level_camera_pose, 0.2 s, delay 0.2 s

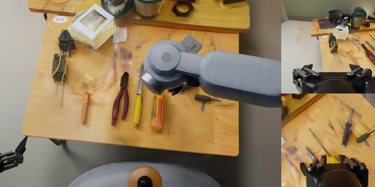R 68 913 355, 4 97 24, 75 13 -65, 35. L -322 826 201, 19 57 80, 97 3 -25, 102. Camera 979, 0 94 34, 100 0 0
R517728339504597524575513435035 L419707300519557580597503475102

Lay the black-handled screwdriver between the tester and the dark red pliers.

R537732343515596522557510419036
